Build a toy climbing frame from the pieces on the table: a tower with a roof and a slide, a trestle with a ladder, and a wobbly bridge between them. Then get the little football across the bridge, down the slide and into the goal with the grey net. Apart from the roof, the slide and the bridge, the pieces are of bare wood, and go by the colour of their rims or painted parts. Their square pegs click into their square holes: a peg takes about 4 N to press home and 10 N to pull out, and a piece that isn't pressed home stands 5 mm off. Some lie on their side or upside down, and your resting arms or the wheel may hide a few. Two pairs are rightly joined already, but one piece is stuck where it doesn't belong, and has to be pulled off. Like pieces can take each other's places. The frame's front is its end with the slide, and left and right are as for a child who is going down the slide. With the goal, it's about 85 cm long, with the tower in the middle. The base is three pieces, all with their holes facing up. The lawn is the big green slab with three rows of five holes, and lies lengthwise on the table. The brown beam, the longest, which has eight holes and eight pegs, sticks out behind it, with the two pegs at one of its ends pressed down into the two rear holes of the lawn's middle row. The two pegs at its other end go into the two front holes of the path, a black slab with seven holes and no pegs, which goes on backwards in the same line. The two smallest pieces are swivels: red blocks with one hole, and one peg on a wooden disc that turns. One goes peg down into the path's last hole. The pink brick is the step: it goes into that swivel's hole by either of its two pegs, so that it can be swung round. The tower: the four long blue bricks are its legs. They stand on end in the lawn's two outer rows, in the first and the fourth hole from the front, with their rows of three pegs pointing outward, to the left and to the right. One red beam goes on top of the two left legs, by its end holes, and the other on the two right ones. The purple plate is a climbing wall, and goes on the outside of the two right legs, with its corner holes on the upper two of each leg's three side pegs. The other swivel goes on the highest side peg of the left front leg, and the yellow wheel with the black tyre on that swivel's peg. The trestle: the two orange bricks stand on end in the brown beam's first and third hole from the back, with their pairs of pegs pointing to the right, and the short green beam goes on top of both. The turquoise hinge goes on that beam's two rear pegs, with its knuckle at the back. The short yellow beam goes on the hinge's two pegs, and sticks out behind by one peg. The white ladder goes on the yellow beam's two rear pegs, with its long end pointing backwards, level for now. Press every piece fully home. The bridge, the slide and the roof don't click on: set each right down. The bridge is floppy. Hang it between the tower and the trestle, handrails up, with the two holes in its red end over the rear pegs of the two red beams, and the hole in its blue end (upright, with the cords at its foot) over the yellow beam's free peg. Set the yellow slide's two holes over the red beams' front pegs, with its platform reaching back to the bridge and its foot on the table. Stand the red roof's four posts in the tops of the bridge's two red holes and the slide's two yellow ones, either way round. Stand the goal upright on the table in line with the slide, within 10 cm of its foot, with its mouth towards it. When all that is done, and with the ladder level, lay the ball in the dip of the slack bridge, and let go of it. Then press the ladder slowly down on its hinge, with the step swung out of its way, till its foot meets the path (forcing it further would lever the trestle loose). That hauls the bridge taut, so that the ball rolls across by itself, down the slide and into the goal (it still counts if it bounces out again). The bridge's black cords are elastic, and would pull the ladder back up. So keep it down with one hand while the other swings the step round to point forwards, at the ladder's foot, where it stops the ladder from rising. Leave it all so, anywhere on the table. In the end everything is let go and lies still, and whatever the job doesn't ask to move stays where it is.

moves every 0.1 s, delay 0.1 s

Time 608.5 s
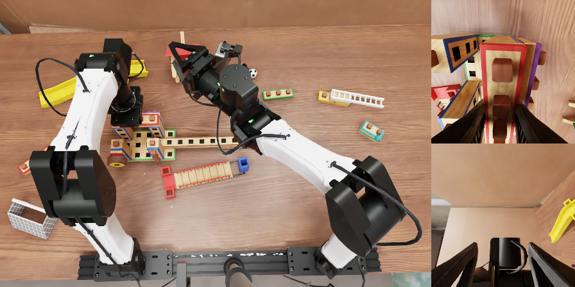C570 R475639355427501569501600499053 L444687335500600500497500600031

L498500497500499500524
L499500498500499500519
L502503498
L503507498497499497500
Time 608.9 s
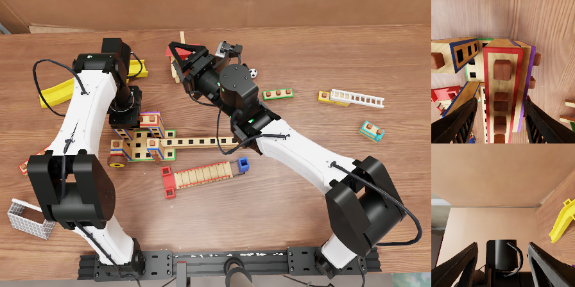C570 R475639355427501569501600499053 L443686335498600502498498600054

L504506499498499497500
L504503499
L503501499499499498500
L502492499
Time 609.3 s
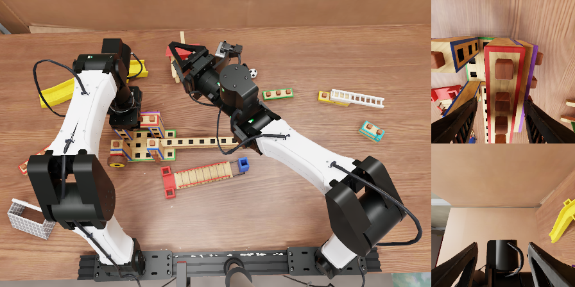C570 R475639355427501569501600499053 L443686334499600502498498600054

L501483499
L490473500500496498500
L480466505502493498500
L457476503502488499506
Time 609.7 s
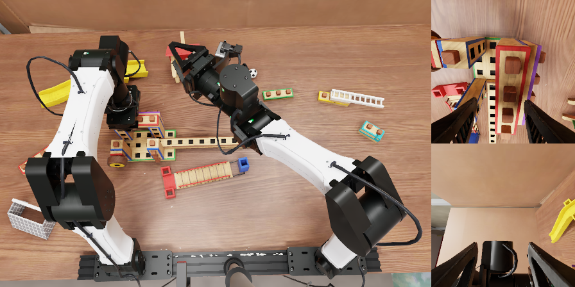C570 R475639355427501569501600499053 L442681332499600499496501600054

L440487501502485499506
L428501495500483499506
L424509493500482499500
L424517491500483499500
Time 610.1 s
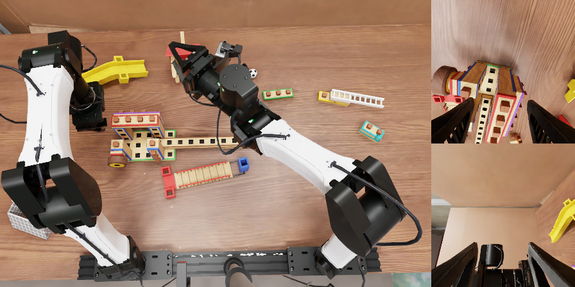C570 R475639355427501569501600499053 L421677330499600500476500597061

L424521490500484499500
L425524488500484499505
L425527486500484500505
L428528486501484500500
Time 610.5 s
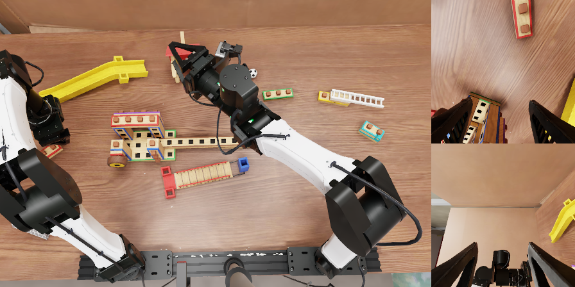C570 R475639355427501569501600499053 L393685323500600499453501588066

L431529485501485500500
L442530487501487500500
L452530490501490500500
L469528496501494500500
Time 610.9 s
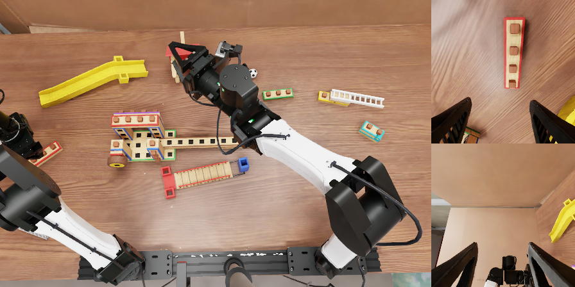C570 R475639355427501569501600499053 L373695317501600499438501578066

L480527500501496500500
L490522502
L497521499
L499518497498499498500
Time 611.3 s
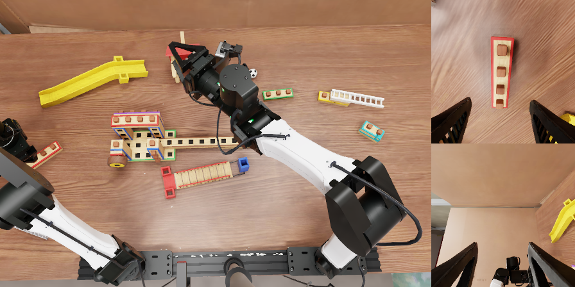C570 R475639355427501569501600499053 L368700318498600501436498577066

L500514497498499498500
L499511497
L499511497
L499510498
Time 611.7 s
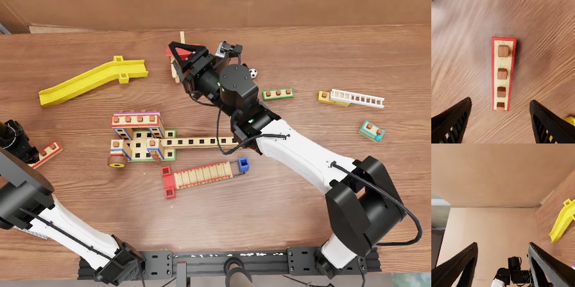C570 R475639355427501569501600499053 L368701317499600501436498577066

L499510498
L498509498
L498506498
L498502499
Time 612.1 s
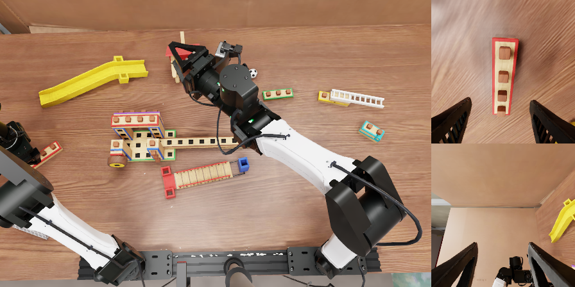C570 R475639355427501569501600499053 L368704317500600499436500577066

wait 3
L501502502
L501505503500501500500
L502512504
L504517504500502499500
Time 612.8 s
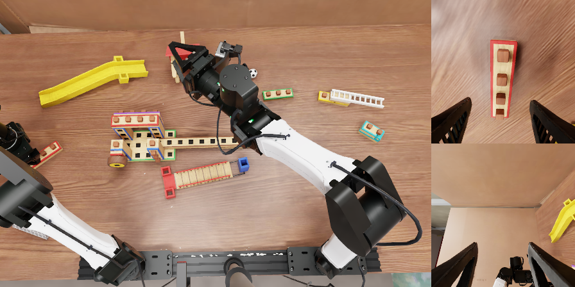C570 R475639355427501569501600499053 L367705317499600501435499576066

L505522502
L506523501
L506520501
L506517501
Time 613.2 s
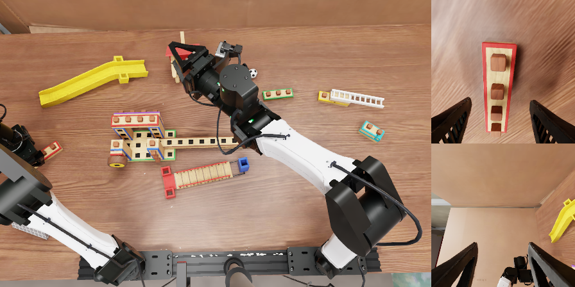C570 R475639355427501569501600499053 L367711318499600501435499576066

L505511501
L505508501
L505504502
L505503502
